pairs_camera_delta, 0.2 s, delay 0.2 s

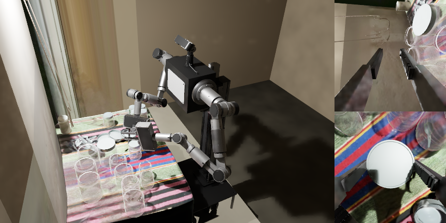R -208 199 1870, -11 96 25, -94 -18 27, 72. L -234 133 1621, -93 -1 38, 19 84 50, 29. Base. Head 0 52. Camera 1335, 0 -83 -56

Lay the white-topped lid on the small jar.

R: position x=+0 y=+7 z=+4 grip=-11 | L: position x=+0 y=+0 z=+0 rotation rx=-0.1 ry=+0.1 rz=+0.0 grip=-2 | base forward=+0 left=+0 turn_left=+0.0
